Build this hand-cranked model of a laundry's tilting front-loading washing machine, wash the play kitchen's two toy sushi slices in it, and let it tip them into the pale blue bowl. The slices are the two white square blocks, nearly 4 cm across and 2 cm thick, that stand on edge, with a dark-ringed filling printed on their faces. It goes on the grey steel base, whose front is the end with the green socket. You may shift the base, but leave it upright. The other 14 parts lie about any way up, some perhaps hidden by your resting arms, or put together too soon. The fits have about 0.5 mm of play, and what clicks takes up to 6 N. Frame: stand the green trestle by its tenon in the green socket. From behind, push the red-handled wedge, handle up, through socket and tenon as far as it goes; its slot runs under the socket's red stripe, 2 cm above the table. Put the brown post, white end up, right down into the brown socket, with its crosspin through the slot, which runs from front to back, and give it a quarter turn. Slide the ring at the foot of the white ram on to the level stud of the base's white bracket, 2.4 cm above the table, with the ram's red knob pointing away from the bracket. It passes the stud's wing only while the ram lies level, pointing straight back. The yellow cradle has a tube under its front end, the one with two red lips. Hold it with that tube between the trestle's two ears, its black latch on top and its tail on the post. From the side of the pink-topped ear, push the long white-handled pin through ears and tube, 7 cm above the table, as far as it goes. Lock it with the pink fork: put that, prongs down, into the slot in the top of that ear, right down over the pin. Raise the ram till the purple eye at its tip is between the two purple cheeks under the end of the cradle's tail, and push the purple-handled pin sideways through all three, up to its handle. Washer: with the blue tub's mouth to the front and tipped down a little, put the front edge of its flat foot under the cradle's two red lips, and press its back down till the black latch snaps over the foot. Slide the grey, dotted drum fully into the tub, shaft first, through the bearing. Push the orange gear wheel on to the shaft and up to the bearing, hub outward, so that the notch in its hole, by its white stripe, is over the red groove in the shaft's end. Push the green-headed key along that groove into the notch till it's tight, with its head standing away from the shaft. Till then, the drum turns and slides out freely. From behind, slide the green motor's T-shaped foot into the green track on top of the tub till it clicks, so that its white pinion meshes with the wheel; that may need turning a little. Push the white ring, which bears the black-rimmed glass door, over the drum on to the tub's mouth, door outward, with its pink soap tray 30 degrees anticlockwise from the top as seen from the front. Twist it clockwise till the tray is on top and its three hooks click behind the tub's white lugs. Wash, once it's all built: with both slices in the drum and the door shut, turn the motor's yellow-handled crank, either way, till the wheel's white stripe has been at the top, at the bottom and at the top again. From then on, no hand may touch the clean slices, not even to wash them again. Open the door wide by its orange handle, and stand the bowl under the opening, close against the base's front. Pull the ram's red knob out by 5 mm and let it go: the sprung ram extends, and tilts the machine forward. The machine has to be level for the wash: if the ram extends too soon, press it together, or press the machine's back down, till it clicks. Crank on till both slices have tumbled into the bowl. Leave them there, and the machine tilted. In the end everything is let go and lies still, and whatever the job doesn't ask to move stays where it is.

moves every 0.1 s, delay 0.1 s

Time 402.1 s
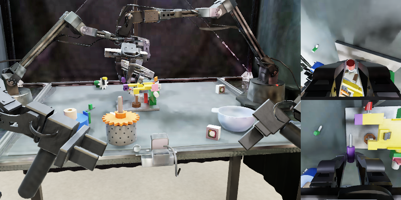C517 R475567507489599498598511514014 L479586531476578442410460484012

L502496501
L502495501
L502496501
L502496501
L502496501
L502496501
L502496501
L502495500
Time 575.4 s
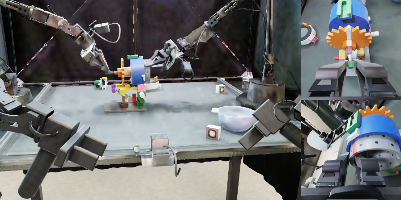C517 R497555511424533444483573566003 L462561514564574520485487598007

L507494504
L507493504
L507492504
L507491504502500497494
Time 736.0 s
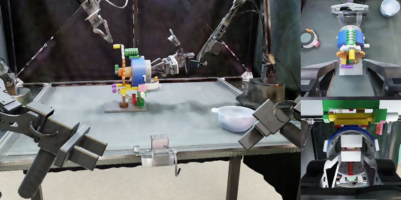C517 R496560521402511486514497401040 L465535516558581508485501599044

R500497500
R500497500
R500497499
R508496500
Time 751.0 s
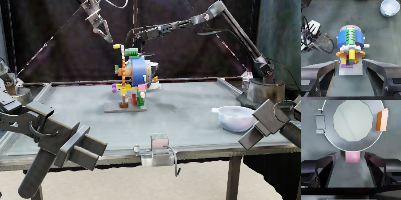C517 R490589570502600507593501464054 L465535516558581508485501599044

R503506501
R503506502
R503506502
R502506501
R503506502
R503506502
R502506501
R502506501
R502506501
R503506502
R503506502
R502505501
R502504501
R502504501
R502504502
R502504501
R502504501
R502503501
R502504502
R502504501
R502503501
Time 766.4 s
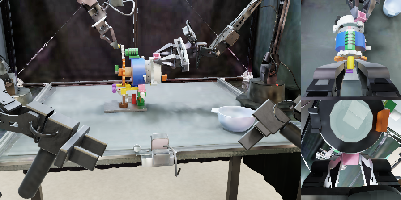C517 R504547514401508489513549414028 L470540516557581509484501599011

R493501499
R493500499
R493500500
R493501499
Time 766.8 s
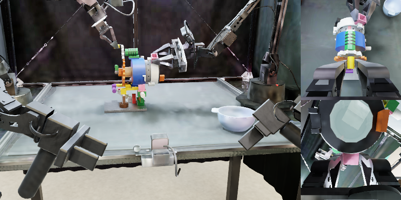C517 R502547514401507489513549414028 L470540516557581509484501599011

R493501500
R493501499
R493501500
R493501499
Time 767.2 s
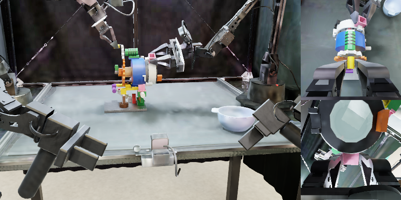C517 R500547514401507489513549414028 L470540516557581509484501599011

R493501500
R495501500
R497501500
hold
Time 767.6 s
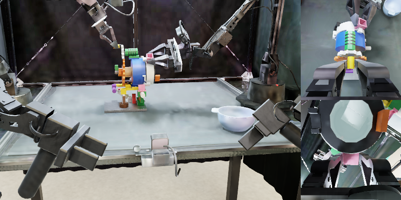C517 R498547513401507489513549414028 L470540516557581509484501599011

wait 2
R498501500
R497501501
R497502500
R497501500
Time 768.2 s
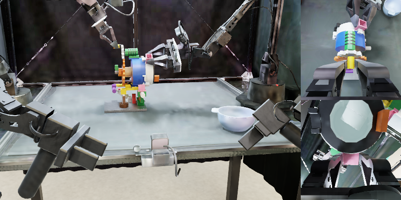C517 R498547513401507489513549414028 L470540516557582509484501599011

R497500501
R497501500
R497500500
R498500501
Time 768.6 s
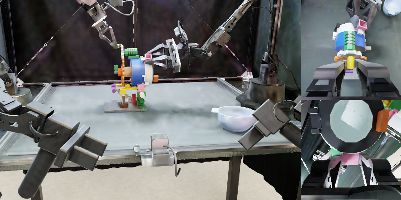C517 R497548513401507489513549414028 L470540516557582509485500599011

R499499501
hold
hold
hold
R498499501
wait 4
R498497503496500499490
R498494505492500499490
R498493506489500499490
R498495506488500499490
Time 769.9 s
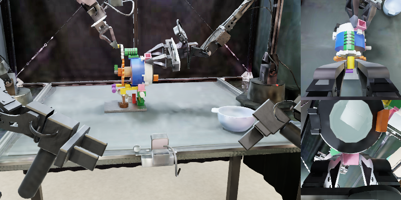C517 R497547514401508489514544411028 L470540516557582509484500599011

R498494507488500499490
R498495506488500498490
R498496507488500498490
R497498507488500498490
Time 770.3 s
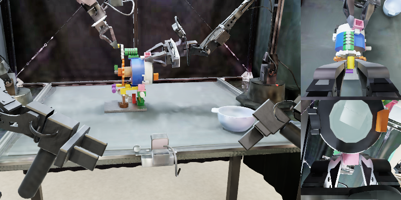C517 R496546516401508488514531406028 L470540516557581509484500599011

R498499506488500498490
R498499506488500498490
R497501506487500498490
R497503506487500497490
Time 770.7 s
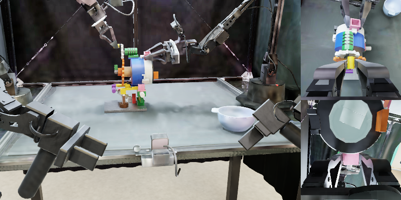C517 R496546518401508487514517403028 L470540516557581509484500599011

R497503507487500497490
R497502507487500497490
R497502507487500497490
R498501507488500498490
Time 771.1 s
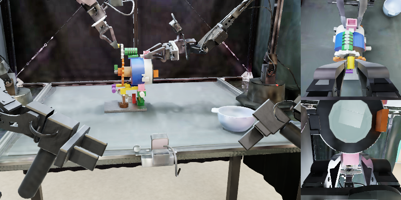C517 R496545521401508486514503401028 L470540516557581509484500599011

R498502507488500498490
R498502507487500498490
R498501505491500498490
R499501502495500499490
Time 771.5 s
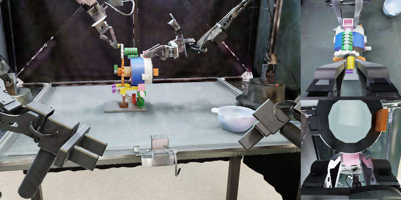C517 R495545523402508485515490402028 L470540516557581509484500599011

R499502502496501499490
R499501503497501499490
R499501503497501499490
R499501503497501499490
R499501502497501499490
R499501502497501499490
R499501503497501499490
R499501503497501499490
R499501503497501499490
R499501502497501499490
R499501502497501499490
R499501502497501499490
R499501502497501499490
R499502502497501499519
R498502502497501499519
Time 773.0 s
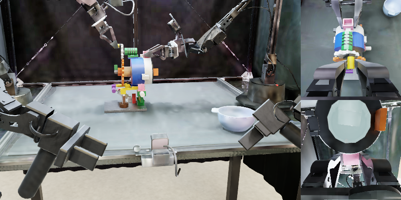C517 R495545523402508484515488402030 L470540516558581509484501599011

R499502502498501499516
R500500502 L498500500
L498500500
hold
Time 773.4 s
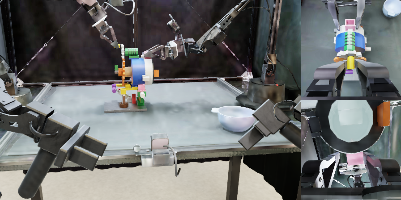C517 R495545523402508485514487402045 L471540516558581509484501599011

hold
hold
hold
hold
hold
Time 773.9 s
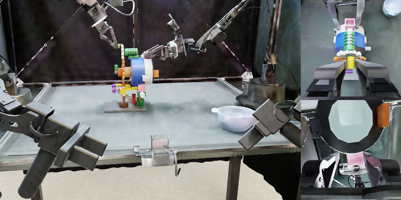C517 R495546523402509485514486402045 L470540516557581508484501599011

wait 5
R512497501
R524497503
R532504513500498500500
R532512523499495499500
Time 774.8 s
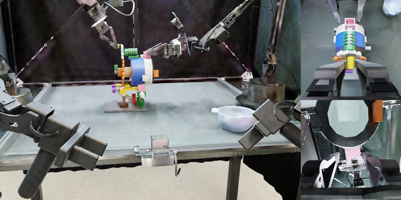C517 R499544523402507484515487402045 L470541516557582508485501599010

R527514524499495498500
R522519525499493498500
R519524525499489498500
R517525528498489498500
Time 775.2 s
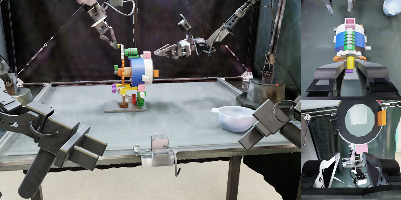C517 R508548532404507474525485404045 L470541516557582508485501599010

R513526531497487499500
R510526530496484500500
R507520522497488500500
R503520518496487500500
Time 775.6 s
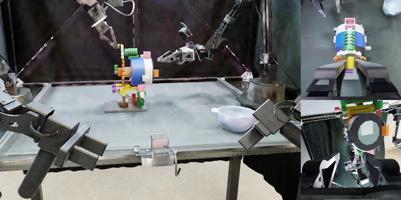C517 R511554542408506461537482409045 L470541516557582508485501599010

R500522515496483500500
R497523515496481501500
R495522514497481501500
R491520508498481502500
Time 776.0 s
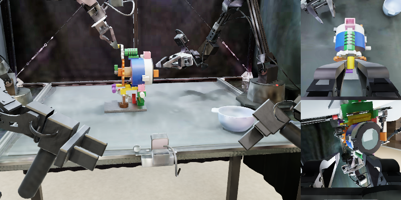C517 R510562547420503440558479421045 L470541516557582508485501599010

R489519504500480502500
R486519501501480502500
R483517497502480503500
R481516492504480503500
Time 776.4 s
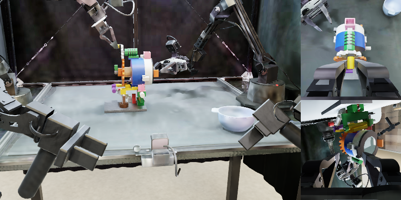C517 R506568549433501426573481434045 L470541516557582508485501599010

R481516491505480503500
R480515490506480503500
R479514490507481503500
R480512490507483503500
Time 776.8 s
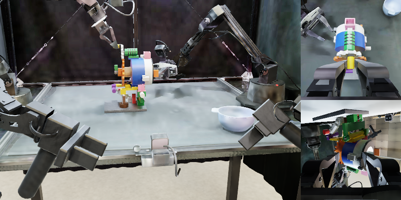C517 R498574546455505411589489455045 L470540516557582508485501599010

R482510490507485503500
R484507491506487503500
R486506492506488502500
R488506490505490502500
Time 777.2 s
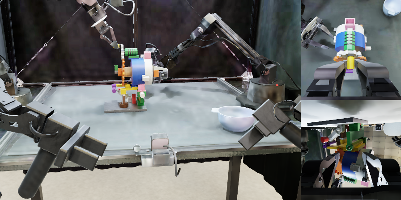C517 R492578543469510406595494468045 L470540516557582508485501599010

R490505488504492502500
R491504485504494502500
R492503484503494502500
R494501482502496501500
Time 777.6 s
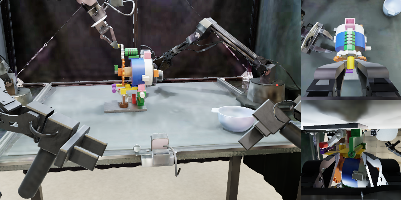C517 R489580540478515404597497477045 L470540516557582508485501599010

R496498482
R498497487
R500496489
R499495490
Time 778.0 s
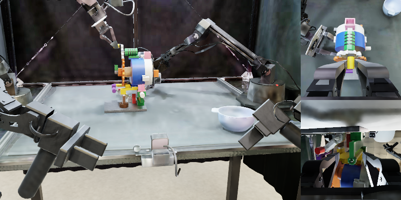C517 R488582534480516403598495480045 L470540516557582508485501599010

R499493491
R498492489501500503500
R498492489501500503500
R499492491
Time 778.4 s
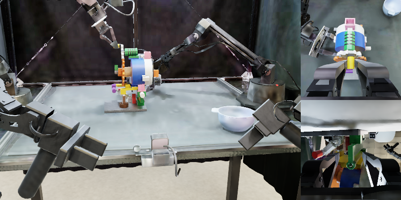C517 R488584532480517403598495479045 L470540516557582508485501599010

R499492492
R499492495
R499493497
R499493498
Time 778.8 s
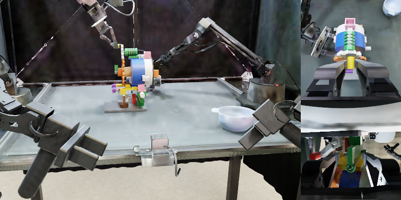C517 R488584530480517403598495479045 L470540516557582508485501599010

R499492498
R499492498
R499492498
R499492498
R499492498
R499492498
R499492498
R499492498
R499493498
R500495498
R500498498
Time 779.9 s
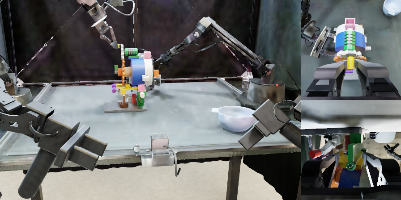C517 R488583530480517403598497479045 L470540516557582508485501599010

hold
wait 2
R500498495
R499498490
R499500487
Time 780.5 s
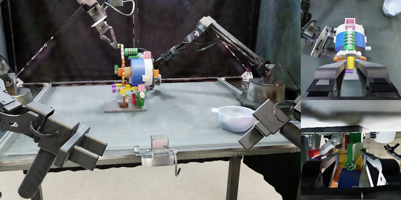C517 R487582528480517404598497479045 L470540516557582508485501599010

R499502485
R500503487
R500503488
R500502491
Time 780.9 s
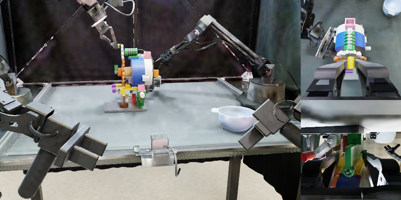C517 R487583524480517403598497479045 L470540516557582508485501599010

R499502492
R499502494
R500501495
R500502495
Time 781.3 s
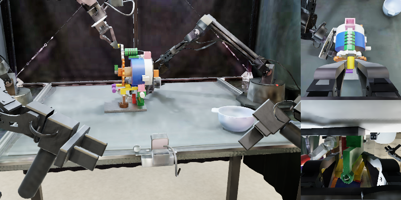C517 R487583521480517403598497479045 L470540516557582508485501599010

R500501495
R500501495
R500501495
R500502495
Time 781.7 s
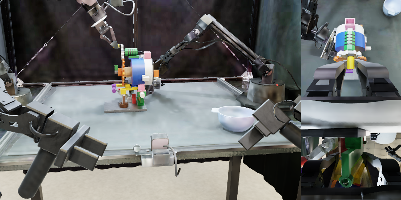C517 R487584519480517403598497479045 L470540516557582508485501599010

R500501496
R500501497
R500501498
hold
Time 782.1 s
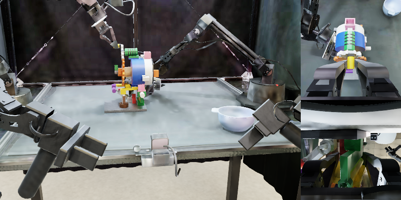C517 R487584518480517403598497479045 L470540516557582508485501599010

hold
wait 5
R500501501499500500460
R500501500499499500460
R501502500500499499465
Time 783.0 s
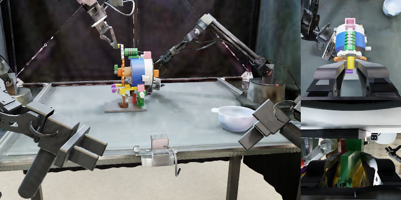C517 R487584518480517404598498479036 L470540516557582508485501599010

R501501501499500499465
R501502500499499499465
R501502500
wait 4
R501502500
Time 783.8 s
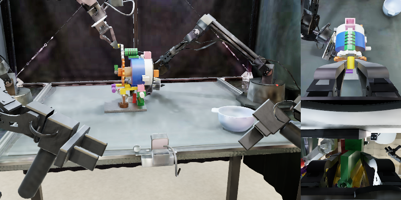C517 R487584518480516403598499480036 L470540516557582508485501599010

hold
R501502500
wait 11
R501504499
R502507499500501498490
R502507499
R500506500
R499505500501501500490
R500506500
R500507500
R500507500
R500506500
R500506500
R500506500
R500506500
R500506500
R500505500
R500505500
R500505500
R500505500
R500505500
R500505500
R500505500
R500505500
R500505500
R500504500
R500506500
R500505500 L502500500
R500505500 L503500501
R500505500 L504500501
R500505500 L505499501
R500505500 L505500501
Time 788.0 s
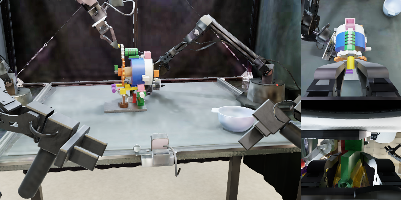C517 R487584518480515403598498480035 L470540516557582508485501599010

R500505500 L505500501
R500505500 L505501500
R500505500 L506500500
R500505500 L505500500
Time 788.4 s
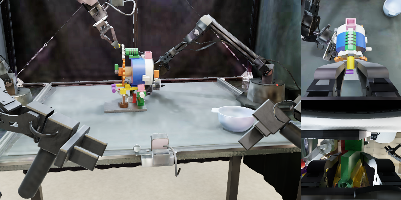C517 R487584518480515403598498480035 L471540516557582509484500599010

R500505500 L504501500
R500505500 L503501499
R500505500 L504501499
R500505500 L504501499
R500504500 L504502500
R500504500 L504501500
R500504500 L504501499
R500505500 L504501499
R500505500 L504502499
R500504500 L504502499
R500505500 L504502499
R500505500 L503501499
R500505500 L504502500
R500504500 L504501500
R500503500501502500490 L501500499
R500502501501503500490 L499500498
R500502502501504500490 L498499498
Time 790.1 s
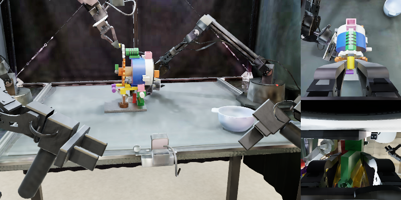C517 R487584518480515403598498479035 L471540516557582509484500599010

R500502502501505500490 L496500498
R499502503501504500490 L494500498
R499502502 L493500497
R499503500501500500490 L494501497
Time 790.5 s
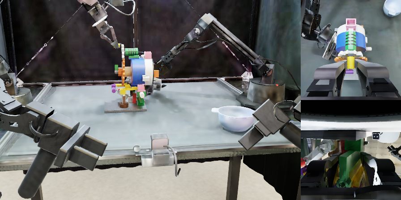C517 R487584518477515404597498476035 L470540516557582509484500599010

R499506499501497500490 L495500498
R500505499501495499490 L498501499
R500505499502494499490 L501502500
R501503499502497500490 L502502500
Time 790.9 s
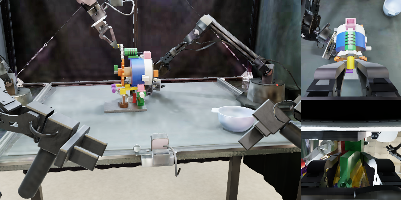C517 R487584518480514403598498479035 L470540516557582509484500599010

R501501499502500500490 L502502500
R500502500 L501501500
R500503500 L499501499
R500504499
R500503499
R500503499
R500503499
R500503500
R500503500
R500503500
R500503499
R500503499
R500503499
R500503500
R500503499
R500503499
R500503500
R500504500502499500514
R501506500503498499507
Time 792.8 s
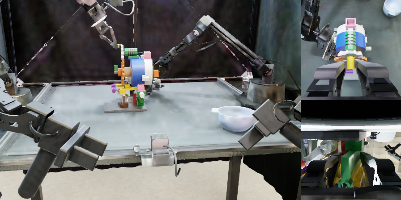C517 R487584518481514403598498480036 L470540516557581509484500599010

R502505501504495499505
R499500502505493500500
R499500502505492500500
R499499502505492501500
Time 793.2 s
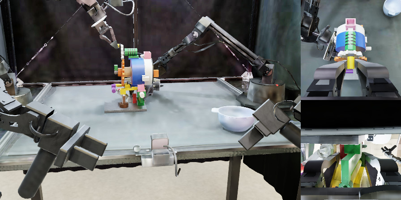C517 R488586519486518403599496486042 L470540516557581509484500599010

R499498502505492501500
R499498502505492501500
R498497501503495501500
R498496500502498502500
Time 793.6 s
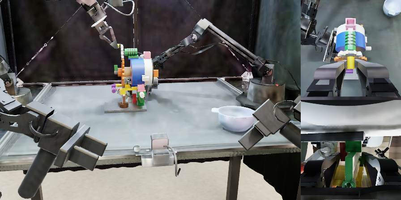C517 R488586519495522403600495494042 L470540516557581509484500599010

R498496500
R499497500
R499497500
R499497500
R499497500
R498496500
R498496500
R499497500
R498496500
R498496500
R499497500
R499497500
R499497500
R499497500
R498496500
R499497500501499502460
R499497500501499502460
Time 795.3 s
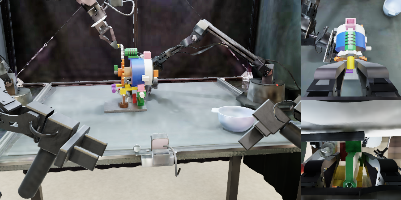C517 R488586520496523403600495494028 L470540516557581509484500599010

R499495499501499502472
R494495498500501503488
R494495498500501504488
R494495498501501504488
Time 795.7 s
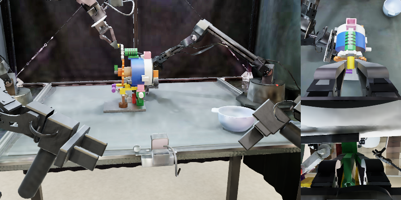C517 R489586520498523403600493497012 L470540516557581509484501599010

R494495498501501504490
R494495498500501504490
R494494498500501503490
R494495498500501504490
R494495498501501504490
R494494498500501504490
R494494498500501504490
R494495498501501504490
R494495498501501504490
R494494498500501504490
R494494498500501504490
R494495498501501504490
R494495498501501504490
R494494498500501504490
R494494498500501504490
R496493498501501504514
R499491499501501504510
R499492502500501504507
R498492505500500504500
R498492506501500504500
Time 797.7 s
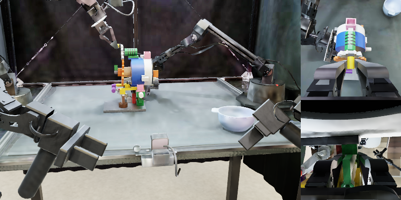C517 R489587519497524403600493495022 L470540516557581509484501599010

R497491507501500504500
R496490510501500504500
R496490511500500504500
R496491511500501504500
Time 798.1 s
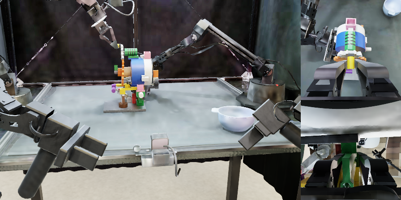C517 R489586520498524403600494497022 L470540516557581509484501599010

R497491508500501503500
R497491507500501503500
R497491505500501503500
R497492505500501503500
